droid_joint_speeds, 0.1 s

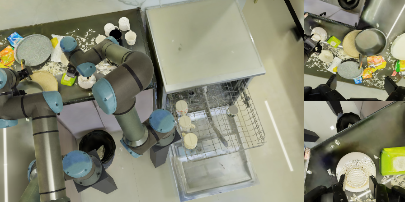R joints 101 -76 116 -130 -91 57, 467 15 73, 0 0 -100, 72 70 0, 45. L joints 72 -126 112 -104 -82 -15, 379 266 428, 48 0 -88, 0 100 0, 88. Camera -331 16 1489, 32 -17 -93, -47 -89 0

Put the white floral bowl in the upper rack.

[-0.01, 0.02, 0.01, -0.03, 0.00, -0.01, 0.48, 0.00, 0.00, 0.00, 0.00, 0.00, 0.00, 0.00]
